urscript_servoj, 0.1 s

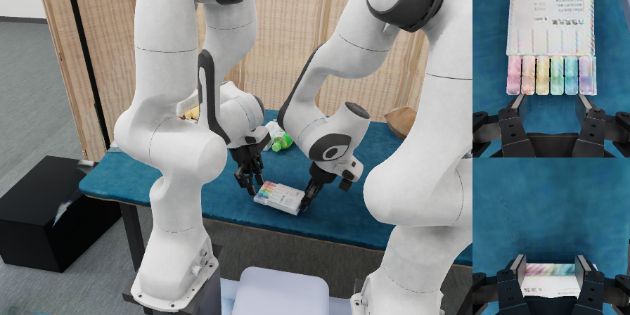R joints 21 13 25 -155 88 176 12, 295 -11 34, 5 28 -96, -99 17 0, 50. L joints -15 7 0 -161 -68 158 104, 315 149 34, -4 -36 -93, -99 14 -1, 50. Camera -574 -76 753, 79 26 -56, 31 -95 0
servoj([0.3611, 0.2305, 0.4412, -2.6993, 1.5308, 3.0778, 0.2070]) # right
rq_move(105) # right
servoj([-0.2628, 0.1233, -0.0060, -2.8092, -1.1848, 2.7497, 1.8073]) # left
rq_move(104) # left

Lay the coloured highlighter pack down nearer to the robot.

servoj([0.3633, 0.2567, 0.4485, -2.6662, 1.5976, 3.0789, 0.1386]) # right
servoj([-0.2686, 0.1486, -0.0194, -2.7913, -1.2241, 2.7363, 1.8368]) # left
rq_move(105) # left
